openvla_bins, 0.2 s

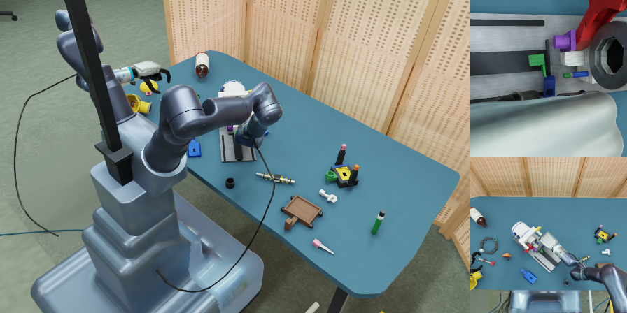R 55 -110 1495, -20 55 81, -2 -83 56, 23, tips -10 93 117, -27 112 147, -30 77 98, -43 78 81, -58 81 72. L -295 -287 1551, 56 63 53, 57 -76 31, 55, tips -2 84 128, 14 127 150, 17 78 90, 32 83 76, 51 85 69. Camera 994, 1 -72 -69

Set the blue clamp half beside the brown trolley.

126 130 131 128 128 129 74 128 128 128 128 128 128 128 128 128 128 128 128 128 128 128 128 128 128 128 128 128 161 128 128 128 128 128 128 128 128 128 128 128 128 128 128 128
